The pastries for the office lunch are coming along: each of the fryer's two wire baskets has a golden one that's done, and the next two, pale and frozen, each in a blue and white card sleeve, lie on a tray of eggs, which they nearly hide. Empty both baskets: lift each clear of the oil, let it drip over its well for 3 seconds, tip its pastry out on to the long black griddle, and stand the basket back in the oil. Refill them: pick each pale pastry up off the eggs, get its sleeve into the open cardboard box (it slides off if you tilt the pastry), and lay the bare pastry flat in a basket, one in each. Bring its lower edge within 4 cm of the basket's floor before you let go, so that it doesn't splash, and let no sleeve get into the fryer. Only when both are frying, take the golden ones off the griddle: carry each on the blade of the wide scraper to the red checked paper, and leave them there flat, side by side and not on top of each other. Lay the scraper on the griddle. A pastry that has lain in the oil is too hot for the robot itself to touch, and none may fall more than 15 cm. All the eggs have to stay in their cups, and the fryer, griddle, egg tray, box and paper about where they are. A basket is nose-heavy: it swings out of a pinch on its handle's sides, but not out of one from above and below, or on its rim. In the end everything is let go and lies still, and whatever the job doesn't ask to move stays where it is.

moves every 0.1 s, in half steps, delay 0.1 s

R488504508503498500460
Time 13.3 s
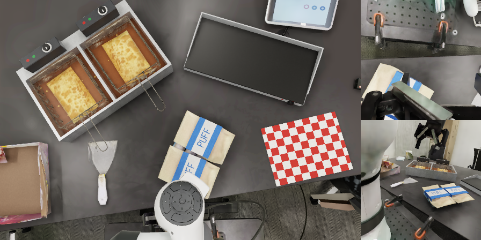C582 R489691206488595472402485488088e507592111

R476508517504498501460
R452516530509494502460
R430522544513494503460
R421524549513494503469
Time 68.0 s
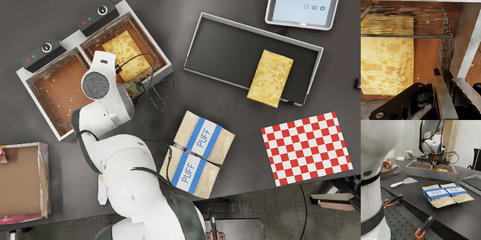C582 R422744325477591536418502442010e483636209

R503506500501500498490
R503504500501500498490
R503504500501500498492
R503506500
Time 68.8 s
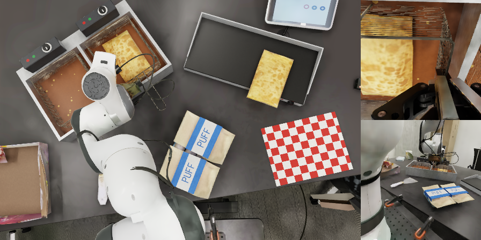C582 R422744325478590536419503442005e483636209

R504504498
R504504498
R504504498
R503504497
R503504497
R503504497
R503504497
R503504497
R503504497
R503504497
R504498498
R504492498
R503472500
R503452500
R503420500
R503388500
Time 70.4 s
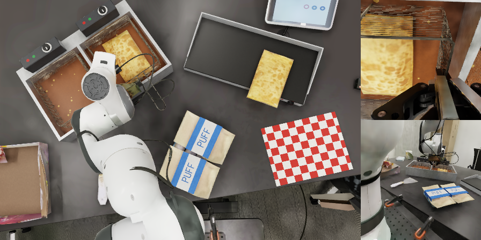C582 R422744325478590537419504442005e483636208

R503366500
R503356497
R500374490
R499398486
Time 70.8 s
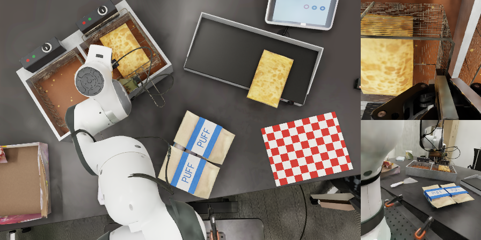C582 R422733327479590538418505443005e484631206

R498428483495500503496
R497450482495498503496
R498462483495498503496
R498462483495498503496
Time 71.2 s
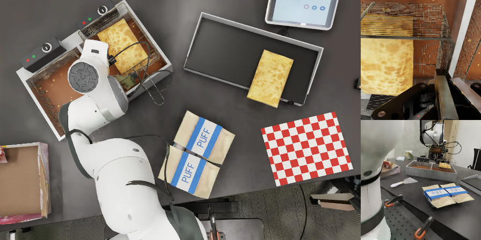C582 R423727327480590538418506443005e484628204

R497460485
R496458486
R497460487
R500470490
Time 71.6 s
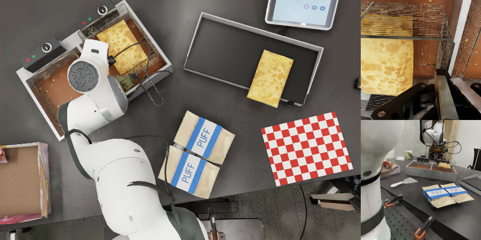C582 R422725327479590537418504443005e485627204

R501484493
R501498496
R501508498
R499510502
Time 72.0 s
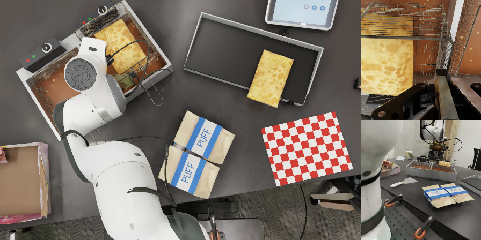C582 R422721325478591536418503442005e486624202

R499506504
R498502509
R498500509
R498500509
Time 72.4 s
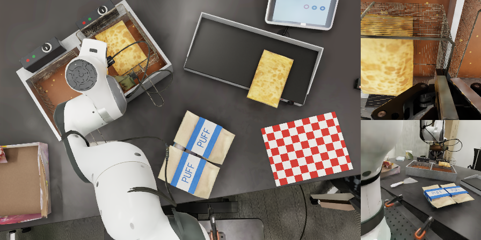C582 R423722324478591535419503442005e486624202

R495500509
R495500509
R495500509
R495500509
R496500507
R496502507
R498502506
R498502506
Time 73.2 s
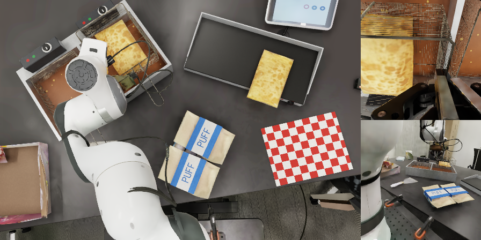C582 R423721325478591536418503442005e486624203

R497502503
hold
hold
hold
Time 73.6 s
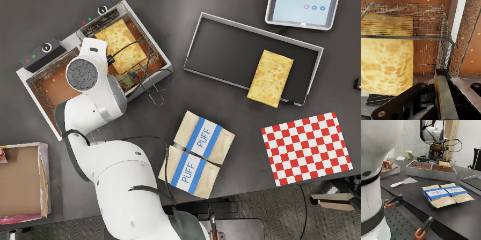C582 R422722326478591536418503442005e486625203

hold
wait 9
R510492503497504503496
R517484504496506507496
R540462512492516516496
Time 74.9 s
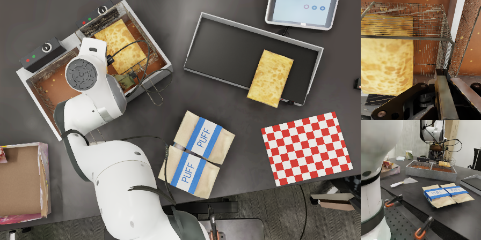C582 R422721326477590536418502443005e486625203

R560444515488522527496
R577424516485526534496
R588412513482528537496
R589406505480530538496
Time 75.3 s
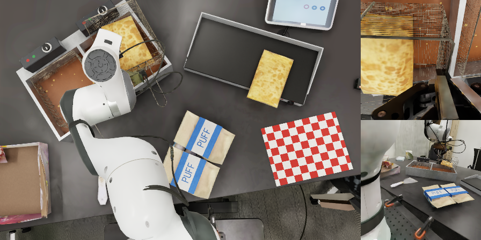C582 R430715331470588536412489453005e491624203

R582406500478530539496
R578410497477528541496
R573412496479528542496
R575424494481526539496
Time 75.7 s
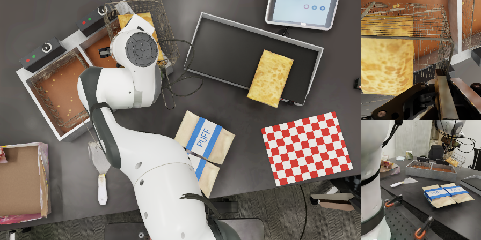C582 R444702335458583536410468470005e501620202

R576434495484524539496
R560450490487518531496
R561462488490516531496
R565468484492518532496
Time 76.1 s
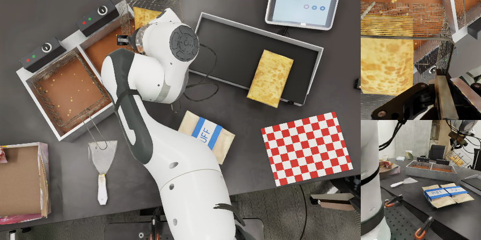C582 R456694338449577538415450484005e509618200

R561474480492516529496
R570480477493516531496
R576482477496516530496
R573484477497516529496
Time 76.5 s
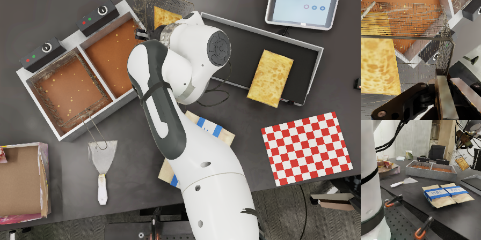C582 R468691340441569543422438494005e516617198

R577486478497518529496
R579486479499518530496
R575486481499518530496
R578486484500520531496
